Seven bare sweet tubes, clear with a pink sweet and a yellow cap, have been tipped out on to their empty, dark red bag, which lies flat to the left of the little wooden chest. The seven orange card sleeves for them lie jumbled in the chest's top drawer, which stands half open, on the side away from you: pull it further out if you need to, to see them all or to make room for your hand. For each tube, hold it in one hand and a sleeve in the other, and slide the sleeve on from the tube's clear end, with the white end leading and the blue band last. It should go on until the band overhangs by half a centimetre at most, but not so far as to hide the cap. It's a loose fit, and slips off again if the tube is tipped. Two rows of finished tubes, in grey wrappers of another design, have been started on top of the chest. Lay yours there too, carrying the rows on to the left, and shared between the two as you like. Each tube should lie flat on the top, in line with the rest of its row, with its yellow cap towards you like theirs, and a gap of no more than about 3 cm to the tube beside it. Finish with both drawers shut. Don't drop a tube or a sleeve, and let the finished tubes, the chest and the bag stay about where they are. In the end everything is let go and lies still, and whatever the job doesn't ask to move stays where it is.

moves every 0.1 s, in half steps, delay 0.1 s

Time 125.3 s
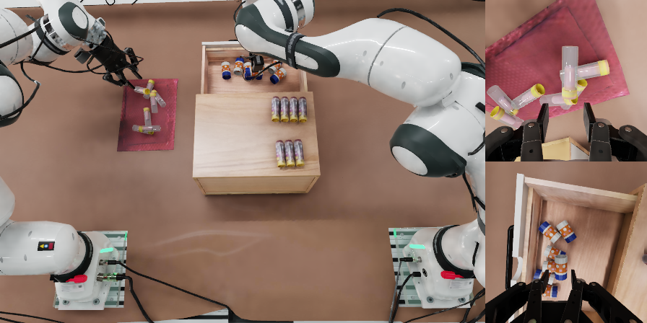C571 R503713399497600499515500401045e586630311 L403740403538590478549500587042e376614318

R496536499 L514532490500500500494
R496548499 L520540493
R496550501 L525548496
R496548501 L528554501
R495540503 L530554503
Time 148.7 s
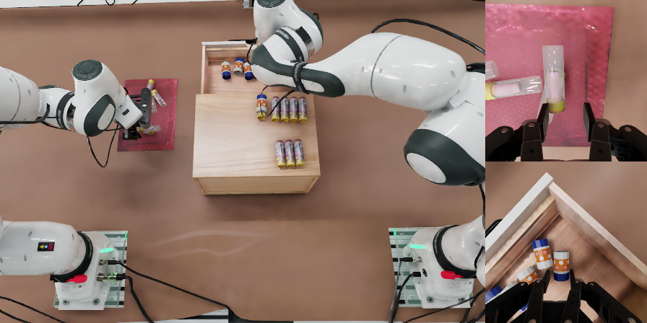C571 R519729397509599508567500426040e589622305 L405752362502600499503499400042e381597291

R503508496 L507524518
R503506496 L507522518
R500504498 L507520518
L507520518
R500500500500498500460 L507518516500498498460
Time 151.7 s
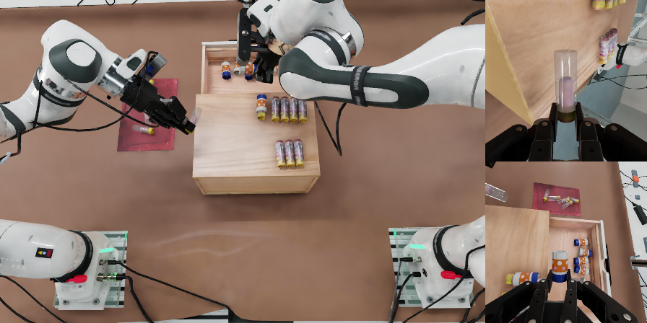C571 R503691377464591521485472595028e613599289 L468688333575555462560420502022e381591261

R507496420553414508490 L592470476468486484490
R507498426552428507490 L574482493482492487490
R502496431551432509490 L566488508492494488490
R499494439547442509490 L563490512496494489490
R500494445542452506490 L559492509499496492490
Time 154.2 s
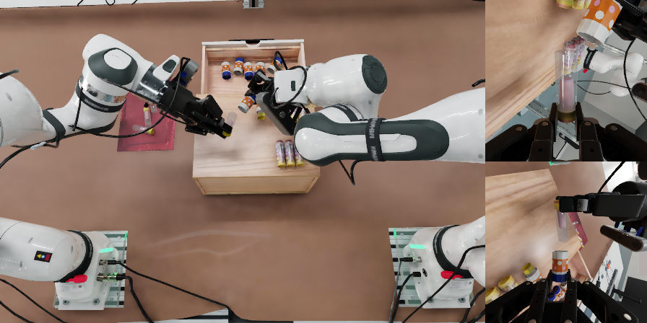C571 R500691359439574529439433543028e620594277 L487687331581543460553417517022e385592269

R496500501 L496502497
R496500501
R496500501
R496500501
R496500501
R496500501
R496500501
R496500501 L506496503498504500490
R496500501 L509496508496508499490
R496502501 L510496510496508499490
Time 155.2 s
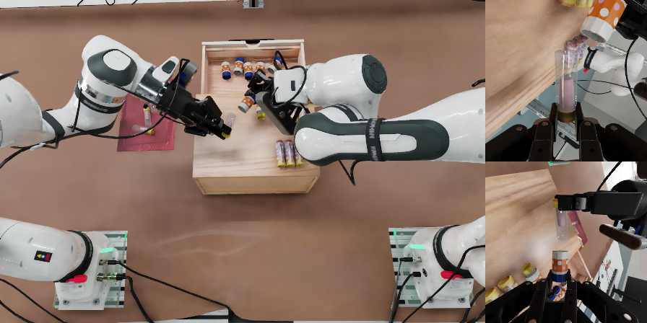C571 R500691359439574529439433543028e620594277 L486687330581543460553417517022e385592269

R496502501 L513498517494512501490
R498502502 L514504521492514501490
R498504502 L512510521491514502490
R498504502 L512518525493512505490
L509520526495510505490
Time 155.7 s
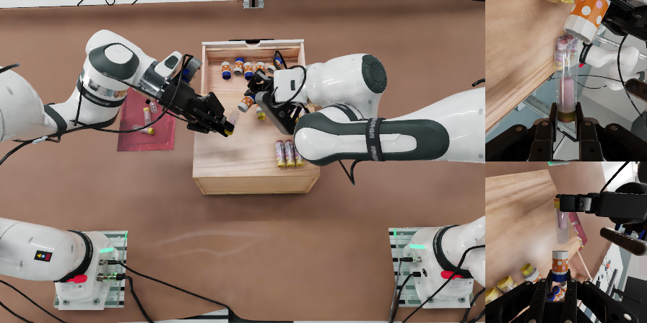C571 R500691359439574529439433543028e620594278 L489684332581539456551415517022e385593273

L509518526495508505490
L508518522497508508490
L508518522497508508490
L508518522497508508490
L510518522497508508490
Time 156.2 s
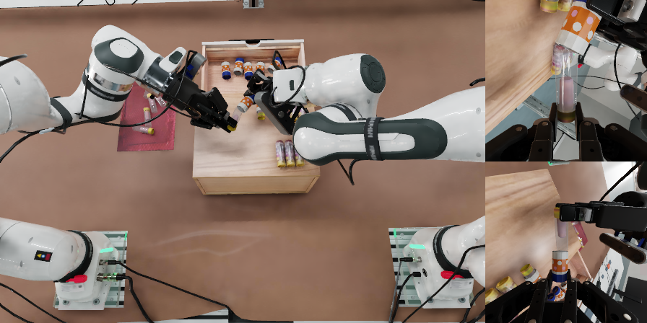C571 R500691360439574529439433543028e619594278 L490684334580539455551415517022e386593276

L509518520497506508490
L510516522499506508490
L512516525499506508490
L511518526499506508490
L516516525499506506490
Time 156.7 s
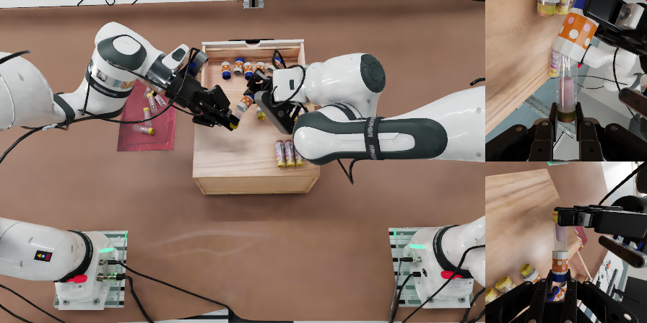C571 R500691360439574529440433543028e619594278 L491684336580539454551416518022e386594279

L520512526499504506490
R501500496 L522508522499504506490
R499500494 L525504521501504506490
R497500493 L525502519503508505490
R498500491 L525500517506510501490
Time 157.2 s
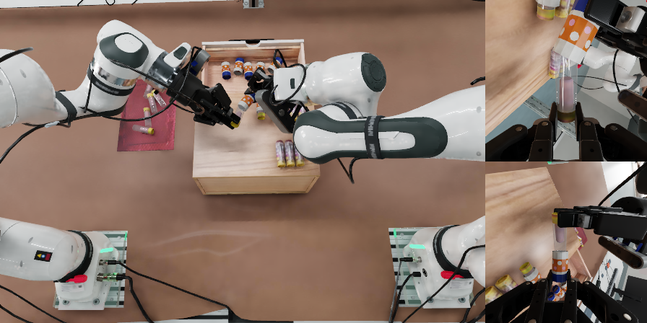C571 R500691361439574529440433544028e619594278 L492684336580539454551416518022e387594280

R498502491 L523502517511516496490
R498502491 L519506516516522491490
R498502491 L517510519521526488490
R498502491 L512512521521528486490
R498502491 L510512522521530486490
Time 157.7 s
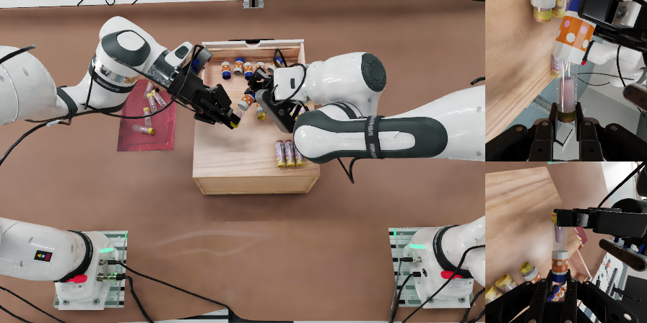C571 R500691361439574529440433544028e619594278 L491685337577540451549413505022e387595283

R498502491 L510514524519528485490
R498502491 L509514526519528485490
R498502491 L507514526517528485490
R498502491 L508512524514524488490
R498502491 L507514526514524488490
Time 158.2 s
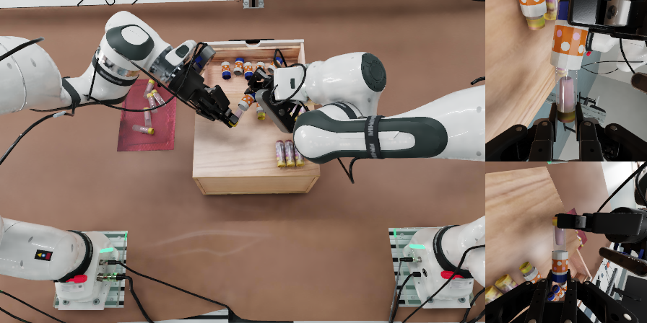C571 R500691361439574529440433544028e619594278 L490687338574540446542410491022e388597288

R498502491 L507514528514524488490
R499502494 L505514525514522490490
R501502496 L507514528512520492490
L509514528509518494490
R504502501 L509514528507516495490
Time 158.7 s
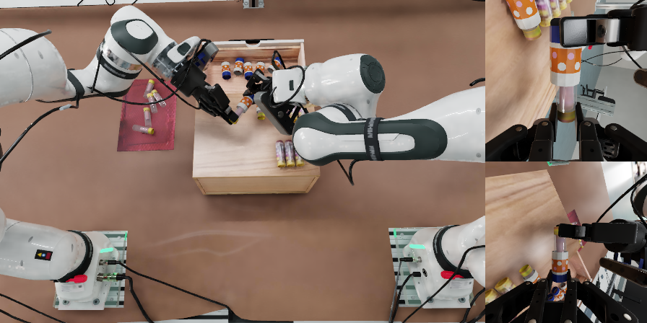C571 R499691359439574529439433543028e619594278 L491688341572540443536409481022e388598292

R506502501 L511512528505512497490
R506502501 L513512529502510498490
R506502501 L513512527504510501490
R506502501 L512512525504510501490
R506502501 L510512522504508501490
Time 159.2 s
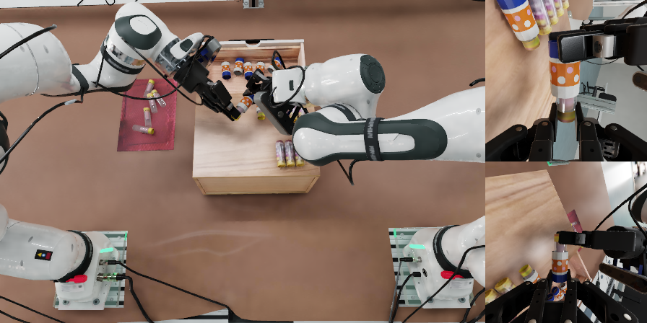C571 R499691359439574529439433543028e619594278 L492688343571539442534408479022e389600295

R506502501 L509512518502508500490
R506502501 L505512515502508500490
R506502501 L506510513502508500490
R506502501 L506510513504508503490
R504502501 L506510513504508503490
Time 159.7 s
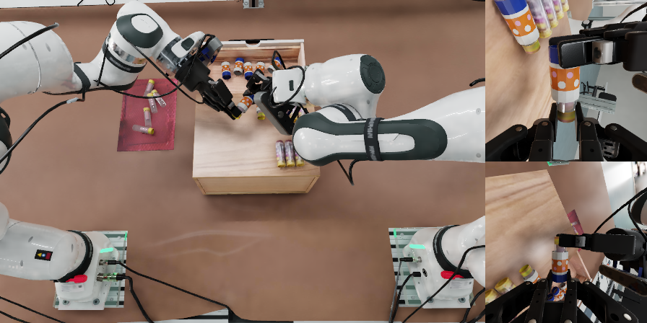C571 R499691359439574529439433543028e619594278 L492689344571539442534408479022e389601297

R504502501 L504510513502506500490
L504508511
L501506506
L497504504
R498496500 L494502499
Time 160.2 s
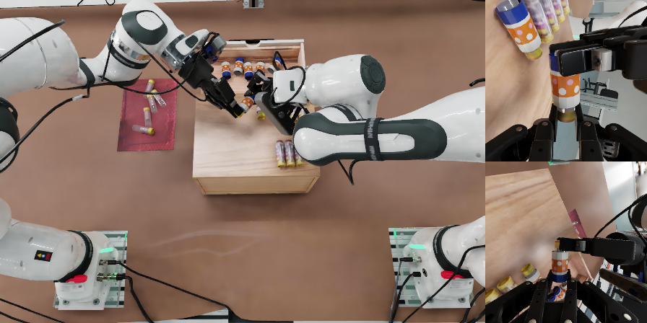C571 R500692359439574529439434543028e619594278 L494690346569539440533408478022e390602300

R498494500 L494502499
R498494500 L492502499
R498494500 L492502499
R498494500 L492502497
R498494500 L494502497
R498496500 L494502497
R498496500 L494502497
R498496500 L494502497
R498496500 L494502497
R498496500 L494502497
R500496500 L494502497
R500496502 L496502499
R502498502 L496502499
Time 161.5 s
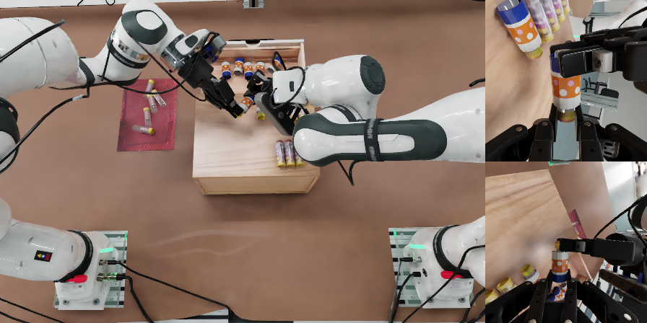C571 R499692359439574529439433543028e619594278 L493689346569540440533408477022e390602299

R502498502
hold
hold
L500504502
L500504502500500502514
L500504502500500502514
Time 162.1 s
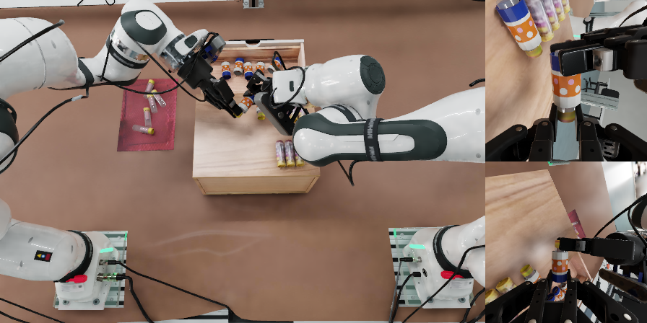C571 R499692359439574529439433543028e619594278 L493689346569540440533408477022e390602299

L490498508500500502514
L481490517500500500509
R501502504497496493490 L459478535492494509500
R499504504496492487490 L438466548487490518500
R496510511494480468490 L415472566467474545500
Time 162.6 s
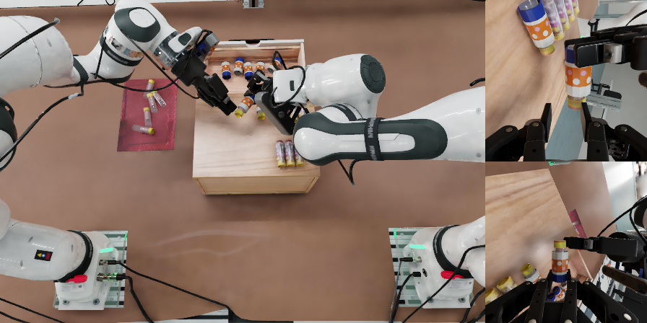C571 R500692359440576527437435542028e619594278 L486690350569543442538410479036e388602299

R490512519492474454490 L404482580452458571500
R484516530488466445490 L400496589445438590500
R477520538485462440490 L402506592443426601500
R467530547481456439490 L404512592446412604506
R458544553479452439490 L405518594454404605506
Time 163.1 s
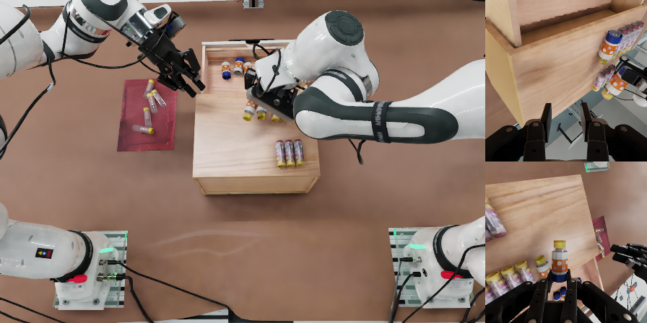C571 R503692359466594508410465528028e616597284 L461692367560563451580446527036e385600297

R455554559476452445490 L407524597461392603506
R452562562476456451490 L412526594468388596500
R454556552483470468490 L449518566479416567500
R456562543491480480490 L452528564483412560500
R464564532497486485490 L445542569484398562500
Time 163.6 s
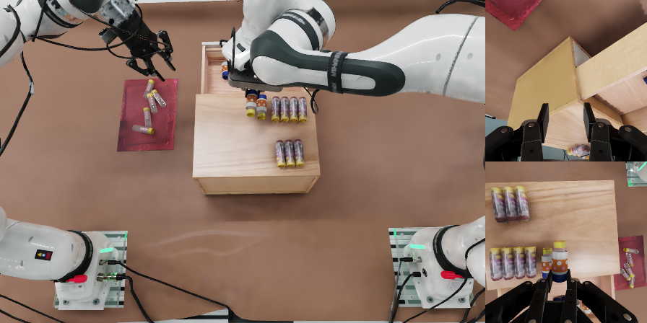C571 R500698365493599488400494506028e602609300 L439698385539587471554504584042e384599295

R476562522500492488490 L431562577486378565500
R481558517502494490490 L427574578489368561500
R483550515503496492490 L427584574491362551500
R485546516503498494490 L427588574492360543500
R485538516505498495490 L429594576492358535500
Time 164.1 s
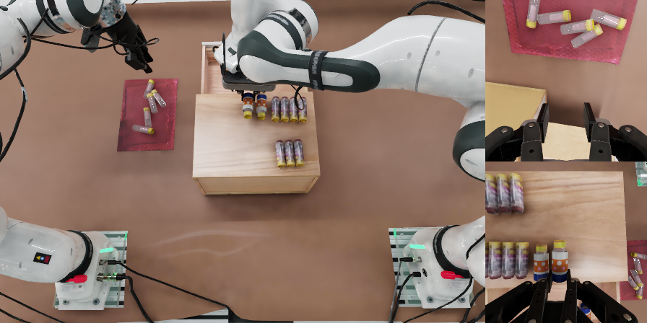C571 R499704365496599486400497503028e598613304 L422709398521597490475515596042e384600296

R485532516505498497490 L431598579493358527500
R485528517507498497490 L441604577492368519500
R485528517507498497490 L450608572494380513500
R485528517507500497490 L469614559490404508500
R485528517507500497490 L486618552489422502500
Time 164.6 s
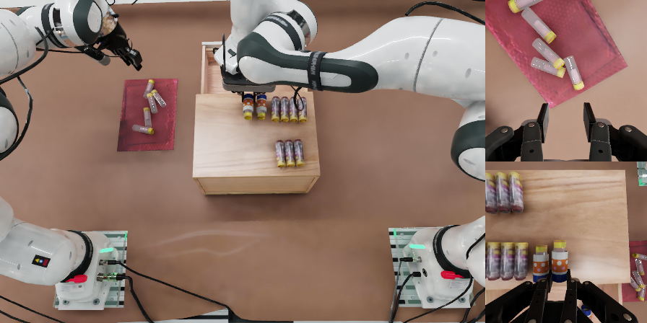C571 R499705365497599486400497503028e597614305 L404726409511599499411511545042e386604304

R483526513505500497514 L508610542490446498500
R484518509502502498506 L528600538491464492500e550564568
R489498506502504500506 L539582530494478491500e553556553
R493476505 L542564526497486493500
R504444509504508499500 L542544524501494496500
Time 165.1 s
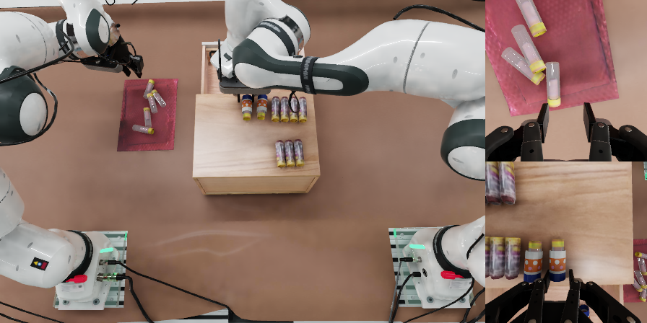C571 R496708367498599488400498502034e596616306 L401742412511599496403512523042e390611312

R514420511506510499500 L541530522501496494500
R546430539516524499506 L535520519501496494500e538524513
R574446562527536499506 L533514518501496494500e541522512
R609478595538552501506 L534514516
R634506612544560506500 L538516513
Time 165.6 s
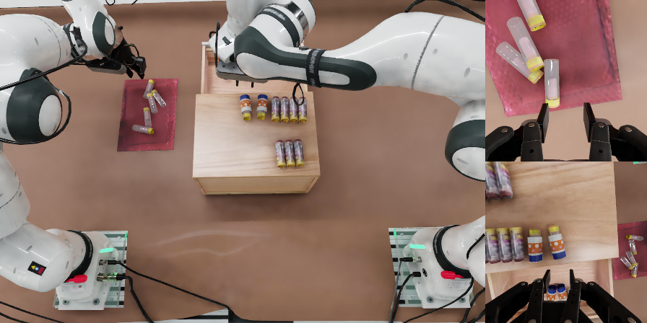C571 R499698380495600502402495518040e598614305 L401744413511599498403511522042e394614314

R644532610543562510500 L539516511497500493500
R648544600540558514500 L529516509
R624558576530546512500 L515512507e533520506
R600568555523536510500 L505506505e532514502
R570568529511522506500
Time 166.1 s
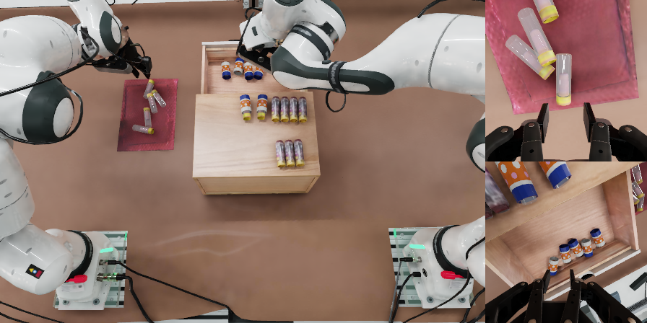C571 R516708404493595530413479545040e603610303 L406746414514599496403515521042e398616315

R546566517505514505500
R529554509502508502500 L501496496
R523544508 L497496495
R523528506 L495496495e518502493
R524514504 L499498496e522502492
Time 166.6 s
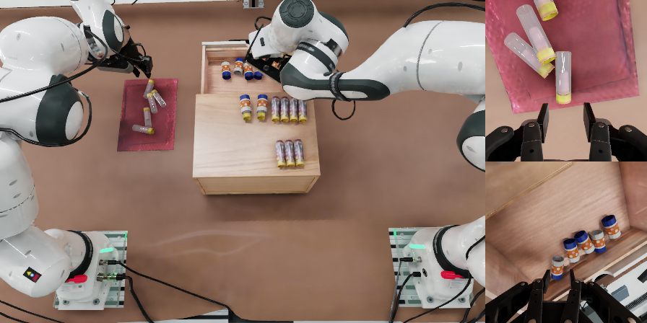C571 R519719406493594533415477548040e603612305 L406746415514599496403515521042e401617315

R526502505
R526496505 L503504496
R526496505 L503506496
R526496505 L496504497
R526496503 L494502501
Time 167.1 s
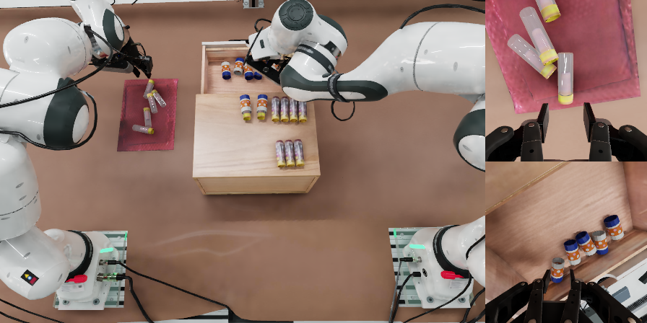C571 R519720407493594533416477549040e602612306 L407746414514599496403514522042e403618314

R522496502 L496500501
R519496497
R514498492
R510496488
R506494487
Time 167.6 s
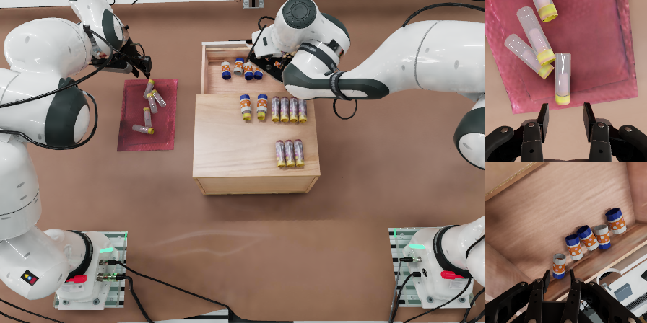C571 R521720408493594533417476550040e603612306 L406746414514599496403514522042e403618315

R506492491
R503494492
R501496496
hold
R496502499
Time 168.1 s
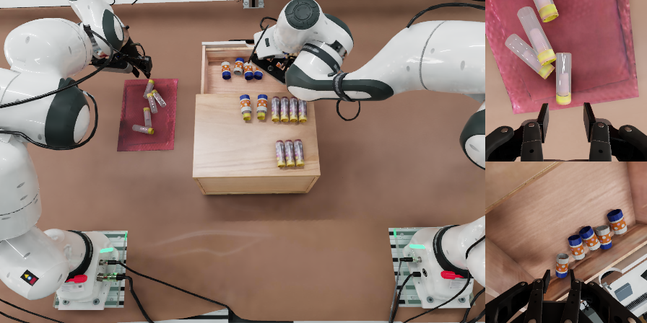C571 R522719407493594533417476550040e604611305 L406746414514599496403514522042e403618315

R496504501
R496504501
R496502501
R496502501
R496502501
R496502501
R498502502
R498502502
R497502504
R497502504
R497512508 L502510500
R495522513500504500500 L502520498
R495532517 L504534499
R494538521 L506546499
R491538527 L510554502e528532515
R491534529 L512556502e529536518
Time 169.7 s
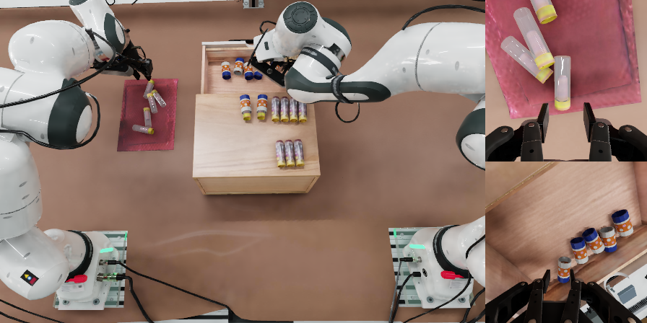C571 R522724406494595532417477551040e603612306 L407752413515599496404515521042e405620316

R492528531 L509552506
R493522529 L505544507
R493516527 L502532511
R495516526 L504522513
R498518524 L503514515
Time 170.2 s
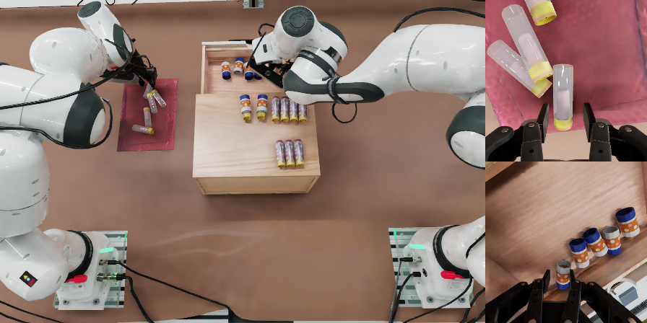C571 R521727408494594533417477551040e601615308 L407758412514599496403514521042e408624317

R500518522 L506510513
R498514522 L506508513e518516503
R496508522 L506508513e520516504
R496502522 L504508511
R496500520 L504508509
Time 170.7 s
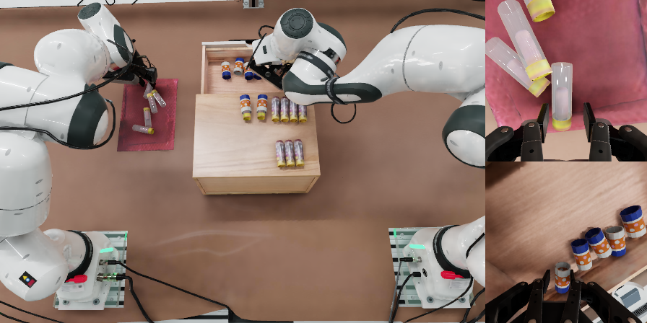C571 R522729408494595532417477551040e601616309 L407759413514599497403514521042e409625318

R496500520 L505506507
R497502518 L501502504
R496504511
R497504508
hold
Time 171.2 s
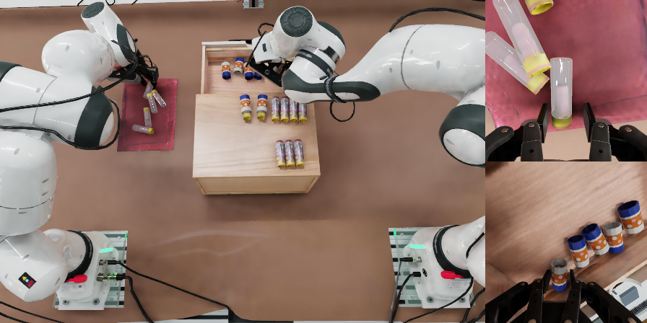C571 R521729411494594533418476551040e600616310 L408760414514599496403514522042e410626318

L501498496
L503500496
R503498496
R503498496
R503498496
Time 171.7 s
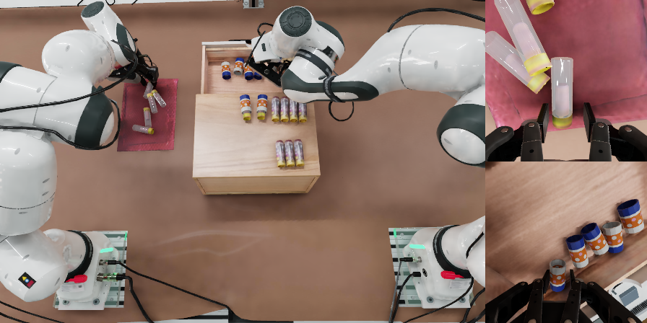C571 R521729411494594533418476551040e600617310 L408760414514599496403514522042e410627318

R503498496
R503498496
R503498496
R503498496
R503498496
R503498496
R501498496
R501498496
R501498496
R501498496
R501498496
R501498496
R503498496
R503498496500500500460 L500496500502498500460
R503498496500500500460 L500496500502498500460
R503498496500500500460 L500498500502498500460
R503500496498500500471 L500498500502498500474
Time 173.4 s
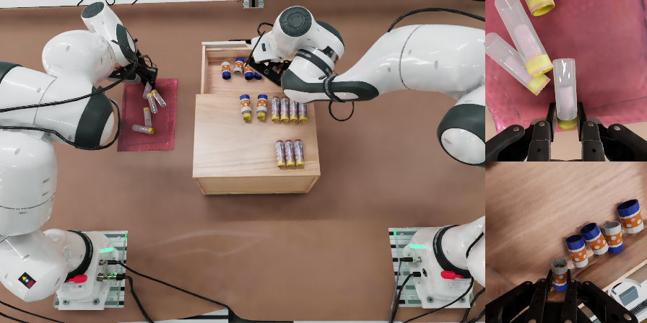C571 R521729411494594533417476551028e600617310 L408760414514599496403514522022e410626318

R503492494498500500471 L498488500502500500479
R504486491498500500471 L498478502502500500479
R507460483 L494446501500500500479e502476478
R509436473 L490420500e500464469
R510402457 L499384484499512496490
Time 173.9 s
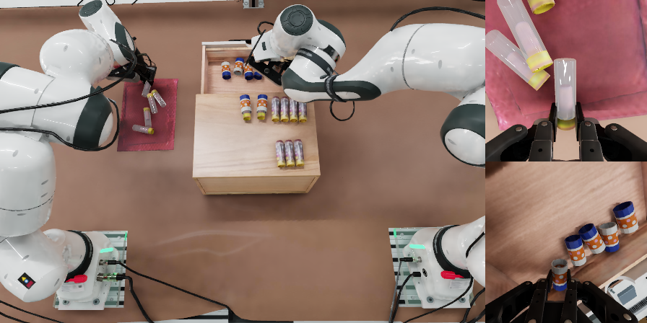C571 R521725410493594534418475551028e602614308 L407755415513599498403514521022e409623316

R510376445500500500490 L510362467498526491490
R493366426503500507490 L539356430500566478490
R480368409504502511490 L562360397502602466490
R459386391507504518490 L580366376512626455490
R441402379510504522490 L591370370519636451490
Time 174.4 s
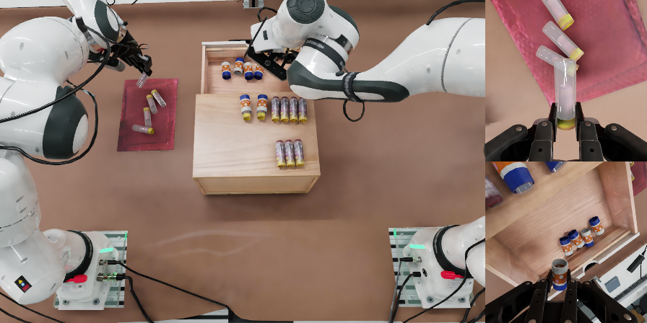C571 R517700399488592537419469550028e609604297 L417731406528596493423527557022e403610305

R429426377514504525490 L595372371531638445490
R422446380515502527490 L595372373537636442490
R421472386515502527490 L589376370548632438490
R423490390515502529490 L587378368555626433490
R425504399515502529490 L589386358562620426490
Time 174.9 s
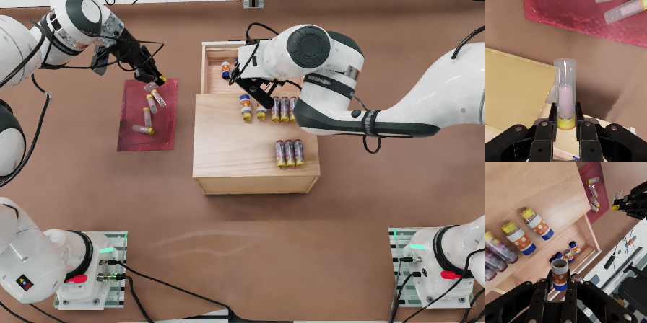C571 R501689376473584548427450547028e614597285 L437709382551583479506521598022e389598290

R426510403513502527490 L591390350567614421490
R438508419510502524490 L589400337574606418490
R445504433509502520490 L586408329579600415490
R457498458507502516490 L587416325583590414490
R466494473506502513490 L586422323587582412490
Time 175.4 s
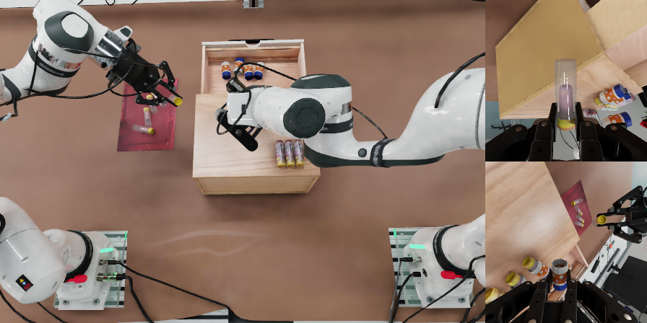C571 R489692358462575554435437542028e613597282 L455693352572561468564459566022e376593275

R476494489502502509490 L580438350577564425490
R482496499503502507490 L573452379567548437490e457498437
R487496506 L565474435548528460490e490498468
R490496508 L561490477533516478490
R490496510 L549500509520506491490
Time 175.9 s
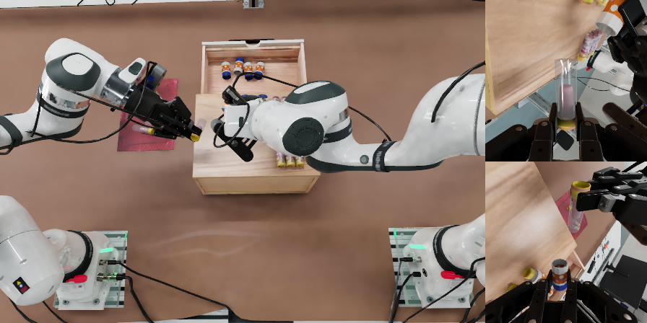C571 R487691355460573556438434542028e612597281 L470686327582543462554419524022e367592265

R490496510 L540504524513502496490
R490496508 L531506530511502498490
R490498508 L525506531508502499490
R489498506 L521502530508502499490
R489498504 L519500530508500501490
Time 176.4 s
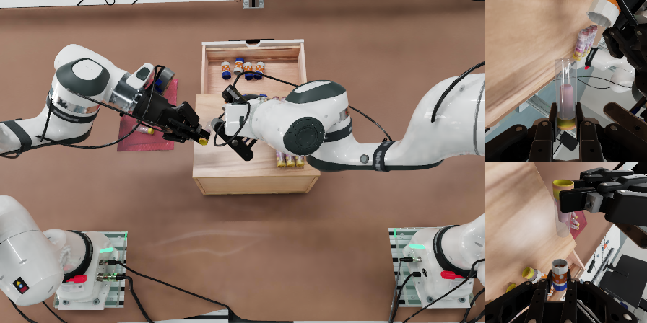C571 R488691356459572556438433542028e612597281 L473687327582542462552418522022e369591265

R489498504 L517498528508500499490
R491500504 L517496528508500499490
R493502505 L516496525506502499490
R495504505 L514498523
R495506503 L509502518
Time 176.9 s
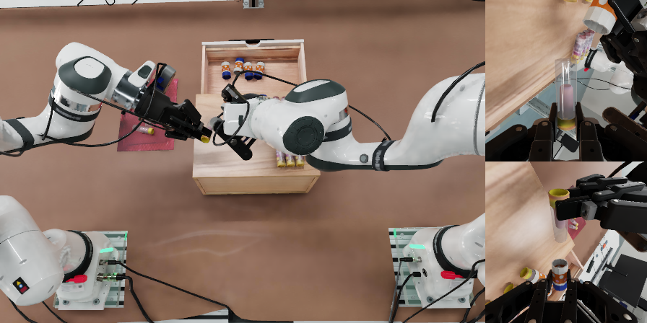C571 R487691356459572556439433542028e612597281 L475686330582543463552417519022e371591267

R497506504 L504504511
R498504502 L499502504
L496498499
L494494497
L495492495
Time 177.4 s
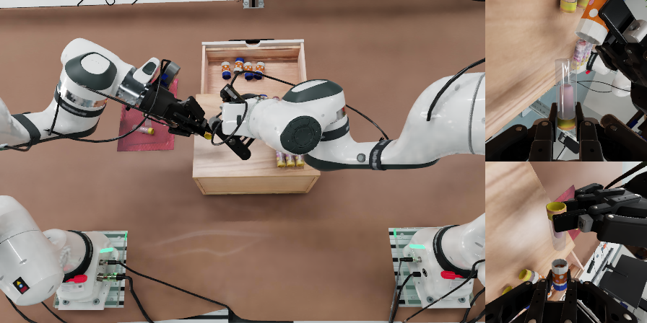C571 R486691356459572556439433542028e611597282 L476687331582544463553417519022e373591268

L497492493
L497494493
L499494494
L499496496
L499496496
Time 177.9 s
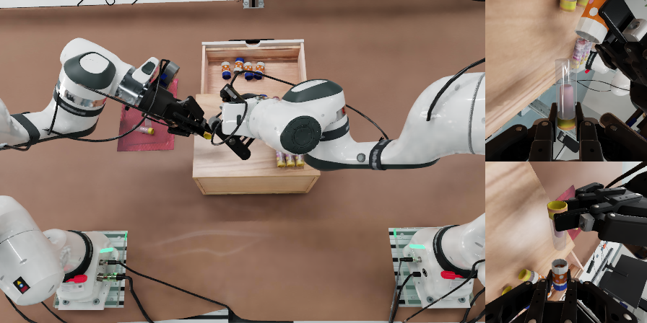C571 R486691356459572556439433542028e611597282 L476687331582543463552417519022e373591268

L498496498
L498496498
L498496498
L498498498
L496500497
L496502497
L496502497
L498502498
hold
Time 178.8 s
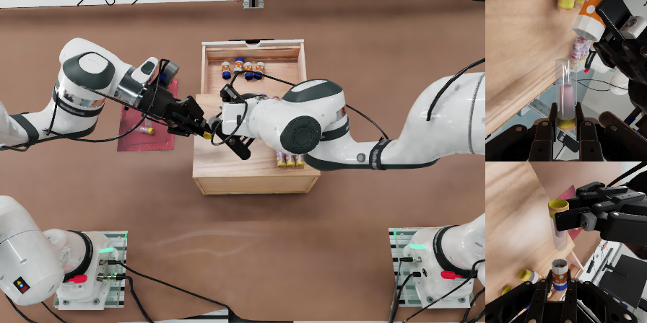C571 R486691356459572556439433542028e611597282 L476686331582543463552417519022e372591268

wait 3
L503502505
L506504509
L510506514
L513506519500498502490
L516508523
L519510528
L523512531
L524516533
L526518535
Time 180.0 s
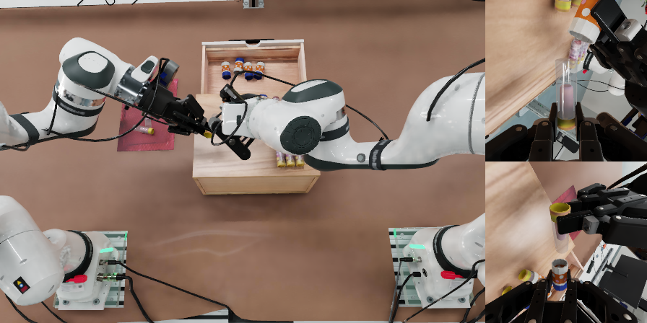C571 R486691356459572556439433542028e611597282 L476685332583542464551416519022e373591268

L528518536
L528518534
L527516529
L527514527
L527514527
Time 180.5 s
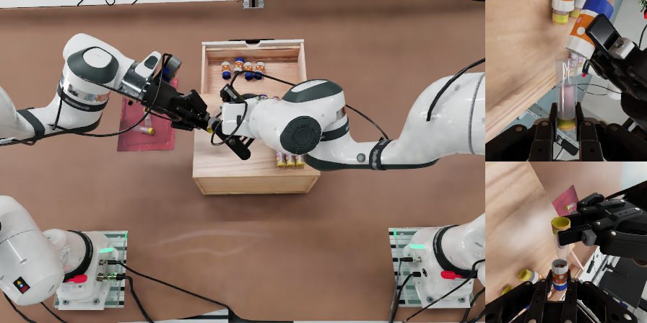C571 R486691356459572556439433542028e611597282 L478686336583543465552417520022e375592270

L527512527
L529512528
L531512528
L531512528
R497500493 L533508529
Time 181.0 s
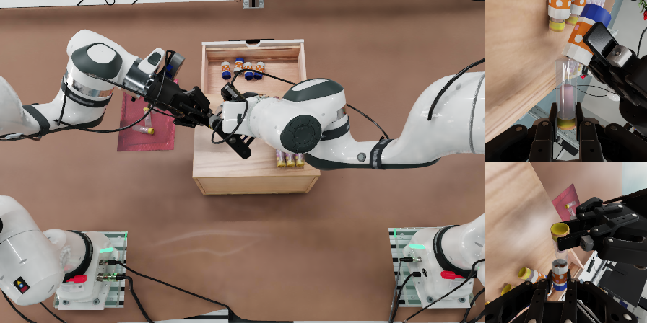C571 R487691357460572557439433542028e611597282 L480686338583543464552417519022e377592272

R498502491 L533506529
R496502491 L534502527
R496502491 L534498527
R496502491 L532498524502500502490
R497502493 L528500523504504501490
